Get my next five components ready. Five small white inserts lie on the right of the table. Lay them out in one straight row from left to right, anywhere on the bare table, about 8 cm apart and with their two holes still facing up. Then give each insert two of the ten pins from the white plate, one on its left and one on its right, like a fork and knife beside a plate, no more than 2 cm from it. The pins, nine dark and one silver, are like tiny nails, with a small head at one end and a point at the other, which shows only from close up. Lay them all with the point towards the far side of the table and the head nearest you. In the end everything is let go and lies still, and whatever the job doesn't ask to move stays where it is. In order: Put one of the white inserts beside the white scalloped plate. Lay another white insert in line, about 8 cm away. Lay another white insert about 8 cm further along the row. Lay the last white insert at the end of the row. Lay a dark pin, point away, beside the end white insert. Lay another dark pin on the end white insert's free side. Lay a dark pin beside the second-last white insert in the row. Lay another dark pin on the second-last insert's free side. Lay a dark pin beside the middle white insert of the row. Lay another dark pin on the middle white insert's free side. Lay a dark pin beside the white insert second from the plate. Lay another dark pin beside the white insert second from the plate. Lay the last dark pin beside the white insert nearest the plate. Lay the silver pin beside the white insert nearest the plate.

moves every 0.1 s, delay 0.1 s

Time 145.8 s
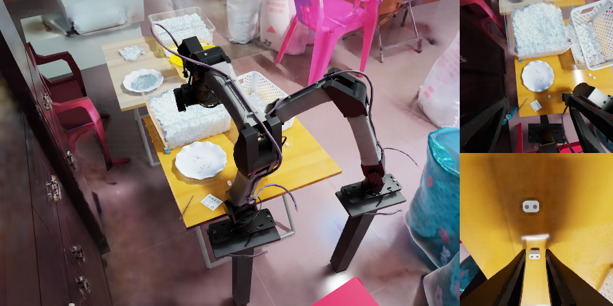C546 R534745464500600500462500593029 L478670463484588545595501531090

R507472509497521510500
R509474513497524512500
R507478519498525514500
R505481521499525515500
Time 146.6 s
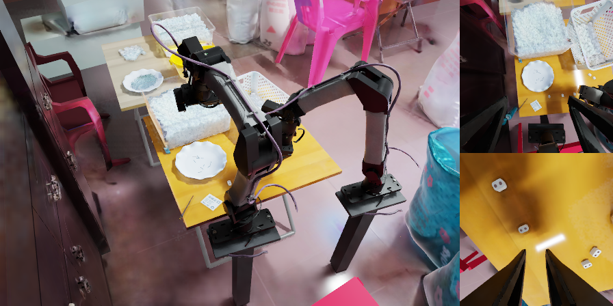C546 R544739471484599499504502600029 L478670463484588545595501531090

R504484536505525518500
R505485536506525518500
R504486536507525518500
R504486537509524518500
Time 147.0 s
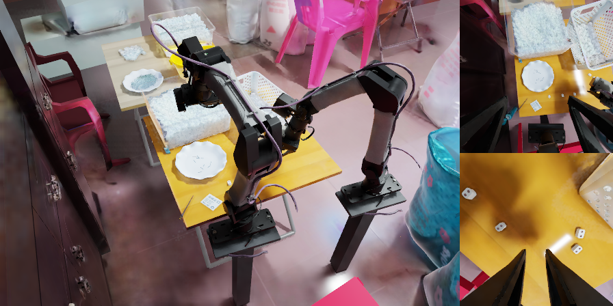C546 R550738479474596507529501596029 L478670463484588545595501531090

R503486537510524518500
R502486538511525518500
R502486537513525517500
R501485536514524515500
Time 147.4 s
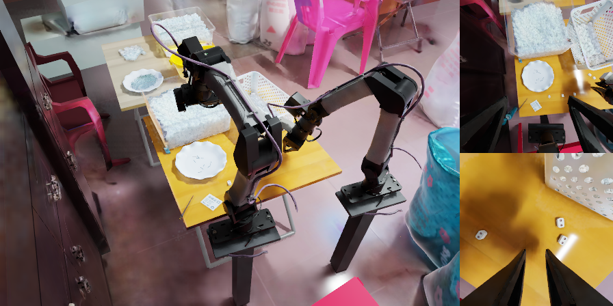C546 R554740485466593517550503587029 L478670463484588545595501531090

R498484532513520513500
R497483532513519512500
R497484530514518512500
R499486528513518511500
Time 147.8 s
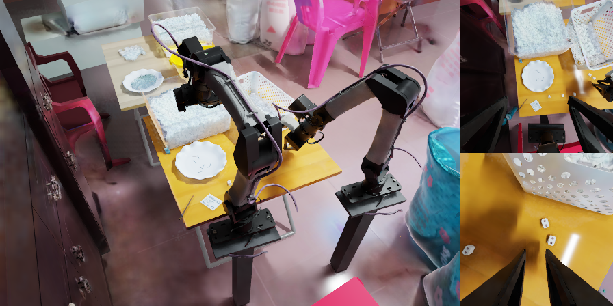C546 R556741490463589528564502577029 L478670463484588545595501531090

R498484525512514509500
R496484524512514509500
R496486523513515509500
R498490521513517509500
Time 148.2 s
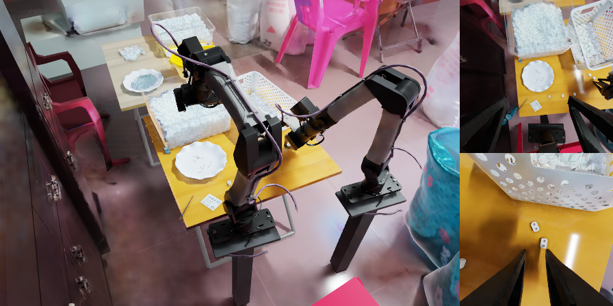C546 R557742493463585538573501568029 L478670463484588545595501531090

R498490519512515508500
R496489518510511507500
R495488517509508505500
R495488514507506504500
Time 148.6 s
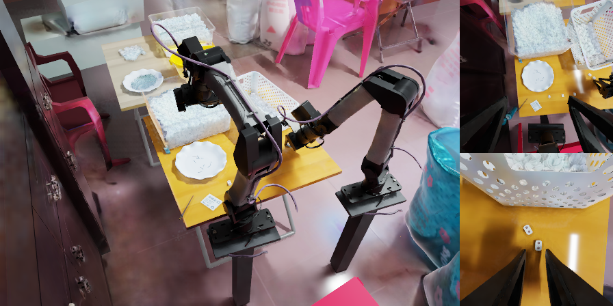C546 R558742495465582546580501560029 L478670463484588545595501531090

R496489512506504503500
R496489511506503503500
R496489511506503503500
R497490510505503503500
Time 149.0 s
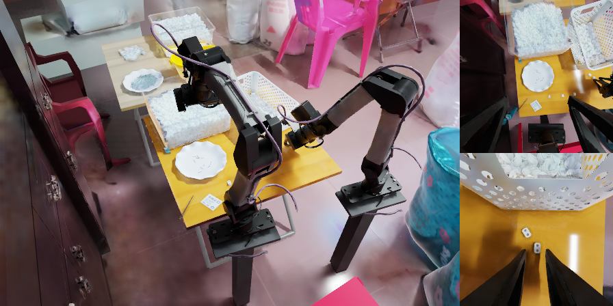C546 R557742496465580548581500558029 L478670463484588545595501531090

R497492507504502502500
R498494505503501501500
R498495503
R498496501
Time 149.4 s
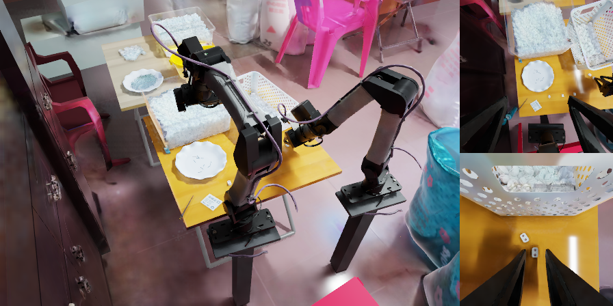C546 R557740498465578552583499556029 L478670463484588545595501531090

R498497500
R498497500
R498497501
R498497501
R498497501
R498497501
R499498500
hold
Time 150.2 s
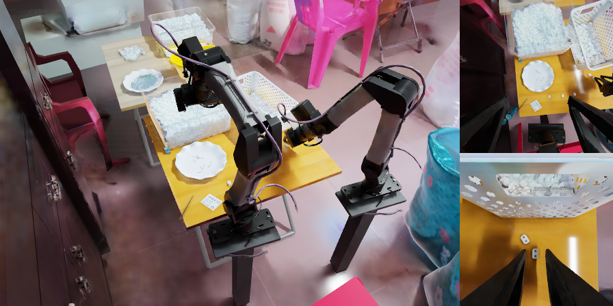C546 R557740498465577553583499556029 L478670463484588545595501531090

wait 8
R502507498498500499500
R503512498
R504515497498500498500
R504518497497500498500
R505520497497500498500
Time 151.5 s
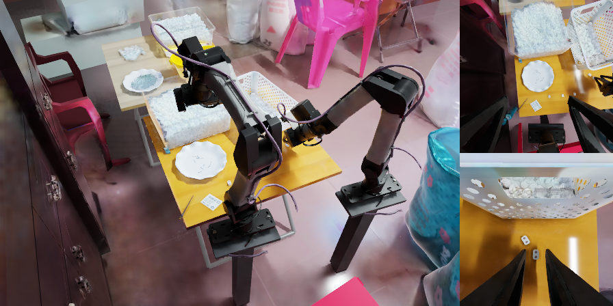C546 R556740498465577553583499556029 L478670463484588545595501531090

R504519497498500498500
R504518497
R504517497
R502515499499501500500
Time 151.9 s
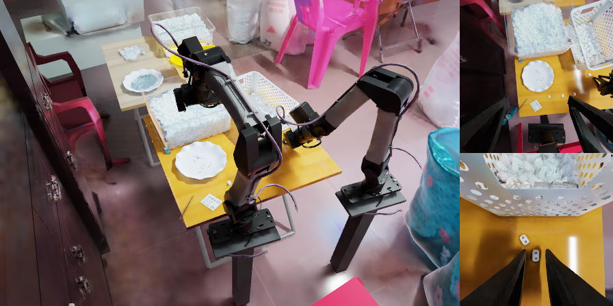C546 R556743498465578552583499556029 L478670463484588545595501531090

R500512500500500501500
R501511499
R502509498
R504510497
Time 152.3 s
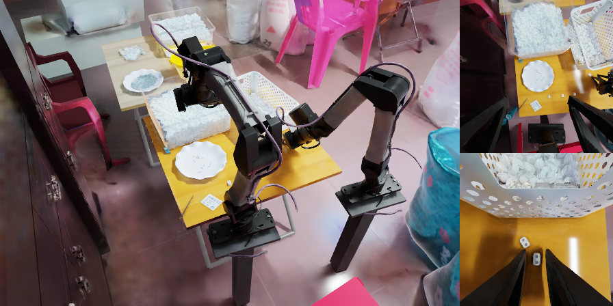C546 R555743499464577553583499556029 L478670463484588545595501531090

R505511496
R505511496
R506512496
R505510496
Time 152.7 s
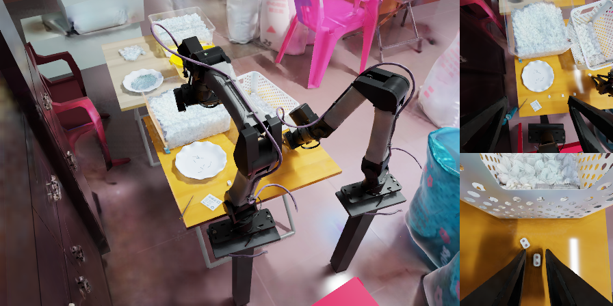C546 R556744499464577553583500556029 L478670463484588545595501531090

R503506498
hold
hold
hold
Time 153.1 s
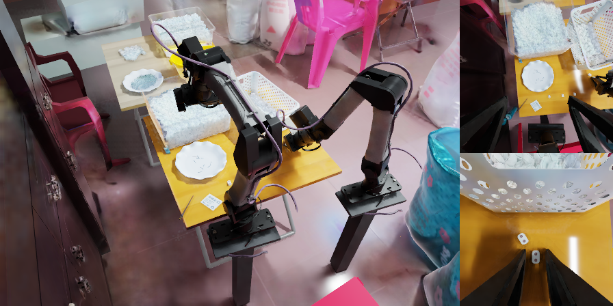C546 R556746498465578552583499556029 L478670463484588545595501531090

hold
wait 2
R500500500500500500495
R500500500500501500495
R500500500500501500495
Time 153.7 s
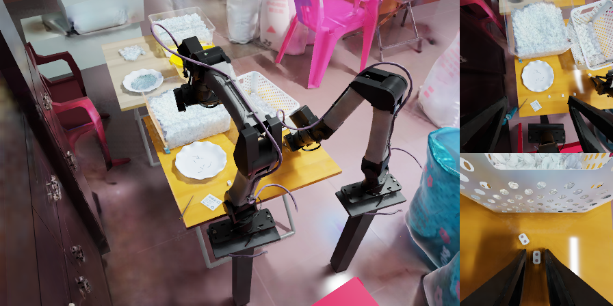C546 R556746498464578552582500557026 L478670463484588545595501531090

R500500500500500500495
R501500501500501500495
R501500500500501500495
R500500500500500500495
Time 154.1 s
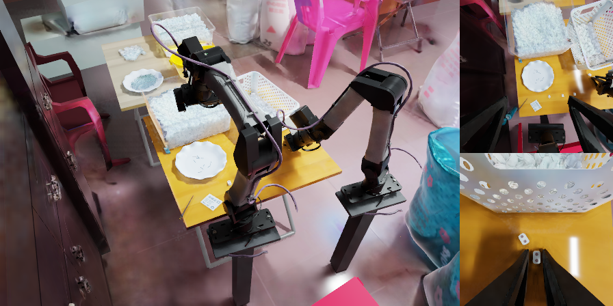C546 R556746498464578552582500557019 L478670463484588545595501531090

R501500500500500500495
R501500500500500500495
R500500500500500500495
R500500500500500500495
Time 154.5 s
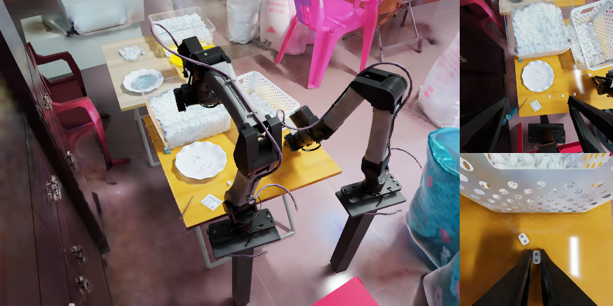C546 R556746498464578552583500557012 L478670463484588545595501531090

R500500500500500500495
R500500500500500500495
R500500500500500500495
R500500500500500500495
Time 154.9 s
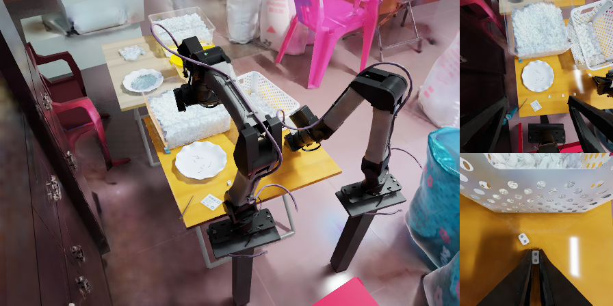C546 R556746498464578552583500557009 L478670463484588545595501531090

R500500500500500500508
hold
R496490503502500502500
R492480506504500505500
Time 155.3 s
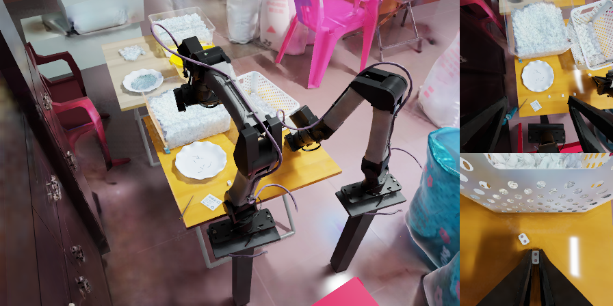C546 R556746498464578552583500557009 L478670463484588545595501531090

R489469508505500507500
R487460510506500508500
R491470506503500505500
R496483503501500501500
R502495499498500498500
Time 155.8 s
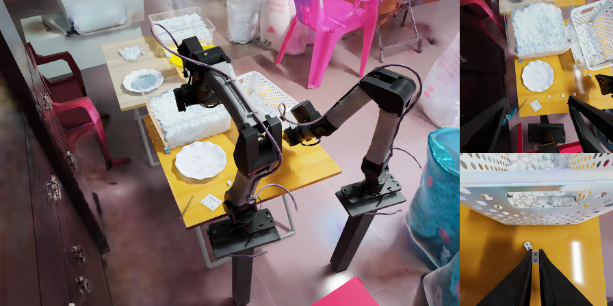C546 R554739500460573555582502556009 L478670463484588545595501531090

R502497498498500498500
R502496499498500498500
R501496499499500498500
R501496499499500498500
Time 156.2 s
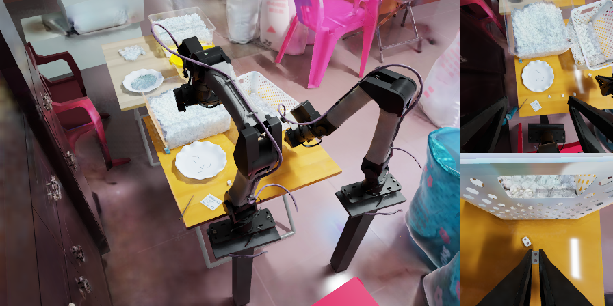C546 R556741498463577553583501556009 L478670463484588545595501531090

R500494500
R499493502
R498492503
R497491503
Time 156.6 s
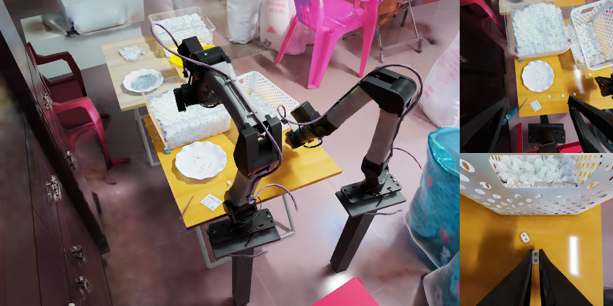C546 R557742497465578552583500556009 L478670463484588545595501531090

R498491503
R497491503
R497491503
R497491503
R497492504
R498494503
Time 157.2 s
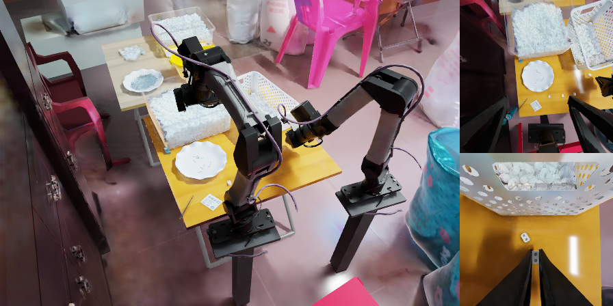C546 R557740498465578552583500556009 L478670463484588545595501531090

R499498501
hold
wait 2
R501494493495503496500
R500487486490506493500
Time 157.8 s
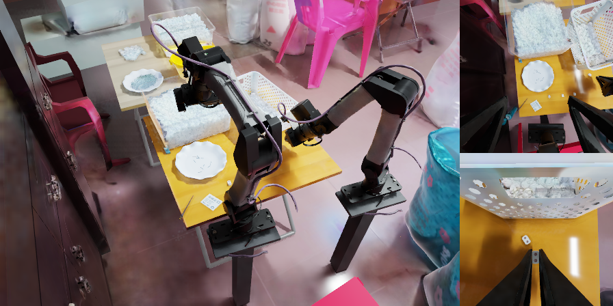C546 R556739498465578552583500556009 L478670463484588545595501531090

R499486472487508492500
R502492458485509490500
R511505459485508489500
R516514457484510488500
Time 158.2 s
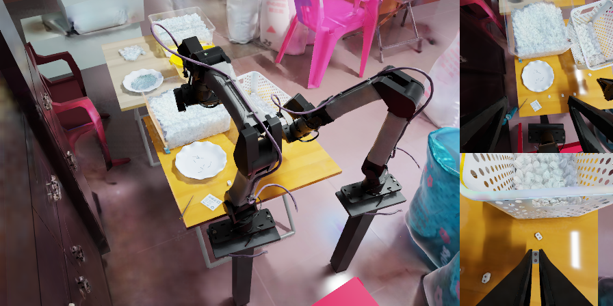C546 R552732491469583547585502553009 L478670463484588545595501531090

R515514459485511489500
R510511465488510491500
R508514470488510491500
R510519477487510491500
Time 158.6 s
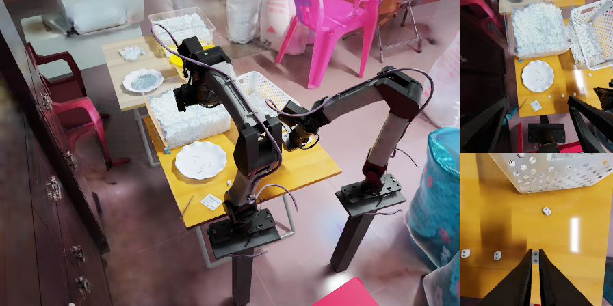C546 R553734480478590537588502547009 L478670463484588545595501531090

R510522479487509491500
R509524483490506492500
R507522487493504495500
R505519491495502496500
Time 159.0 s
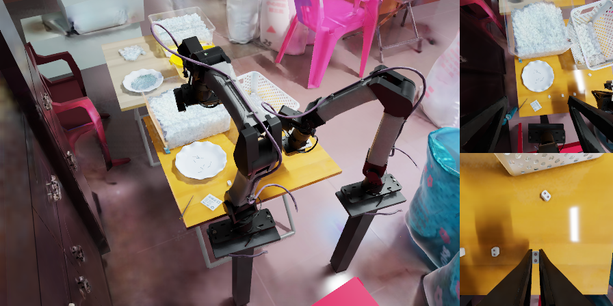C546 R554738476487594531592500539009 L478670463484588545595501531090

R504518492496501497500
R504519493496500498500
R504520492496500498500
R505521492496499497500
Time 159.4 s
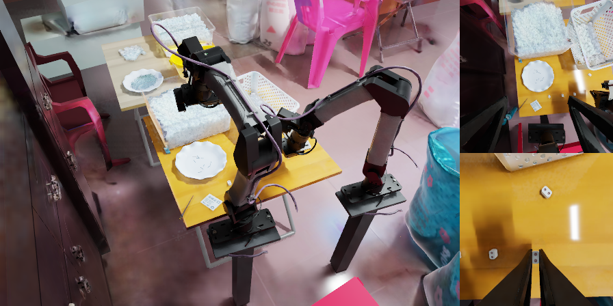C546 R554740476487594531593500538009 L478670463484588545595501531090

R506521492496499497500
R507519492497499497500
R507516492497499497500
R507514492497499496500
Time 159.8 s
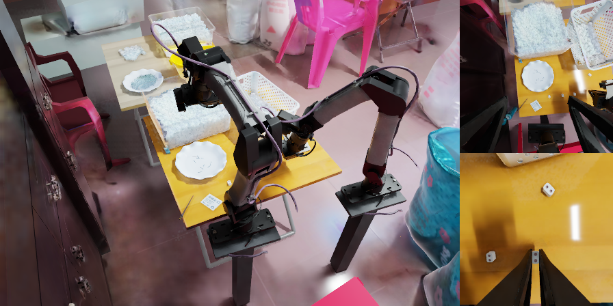C546 R554742476487594531593501538009 L478670463484588545595501531090

R507513492497499496500
R507513492496499496500
R507513492496499496500
R507511493497500497500
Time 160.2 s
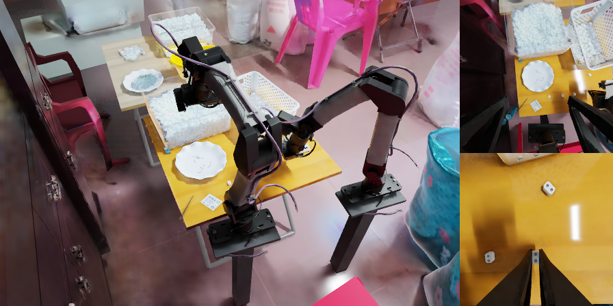C546 R554743476487595530592500538009 L478670463484588545595501531090

R505507494498500498500
R502503497
hold
hold
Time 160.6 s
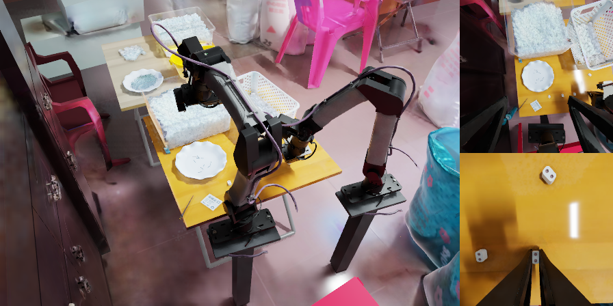C546 R555745474489595528592499538009 L478670463484588545595501531090

hold
hold
R496494502501500502514
R491488504501500504514
R488481504502500505509
